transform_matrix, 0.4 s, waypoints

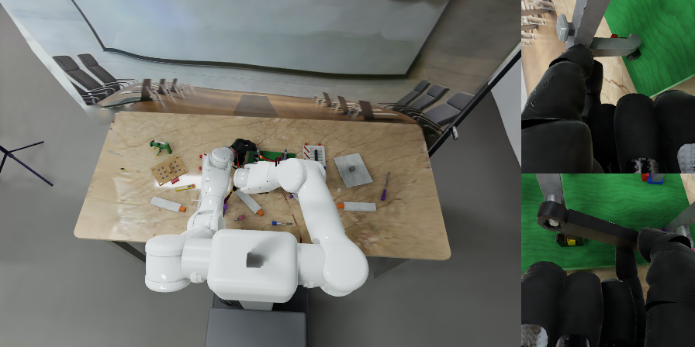R 490 -30 49, 64 -71 -30, 7 -33 94, 12, tips 13 -134 184, 14 -155 183, -3 -130 114, 11 -124 105, 25 -126 96. L 626 36 87, 27 -96 -3, 62 19 -76, 0, tips 0 152 192, -7 147 178, -25 138 99, -4 131 97, 12 130 94. Camera -166 -34 1308, 47 3 -88, 5 -100 -1
right matrix: 0.765 0.074 0.639 0.490 0.624 -0.328 -0.709 -0.030 0.157 0.942 -0.298 0.049; gripper: 0.012; thumb: 0.013 -0.134 0.184; index: 0.014 -0.155 0.183; middle: -0.003 -0.130 0.114; ring: 0.011 -0.124 0.105; little: 0.025 -0.126 0.096
left matrix: -0.738 0.621 0.266 0.626 -0.185 0.194 -0.963 0.036 -0.649 -0.760 -0.028 0.087; gripper: 0.000; thumb: 0.000 0.152 0.192; index: -0.007 0.147 0.178; middle: -0.025 0.138 0.099; ring: -0.004 0.131 0.097; little: 0.012 0.130 0.094

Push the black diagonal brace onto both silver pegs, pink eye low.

right matrix: 0.766 0.075 0.639 0.490 0.624 -0.327 -0.709 -0.030 0.156 0.942 -0.298 0.049; gripper: 0.000; thumb: 0.012 -0.133 0.184; little: 0.025 -0.127 0.096
left matrix: -0.738 0.620 0.266 0.626 -0.184 0.194 -0.964 0.036 -0.649 -0.760 -0.029 0.087; thumb: -0.001 0.152 0.192
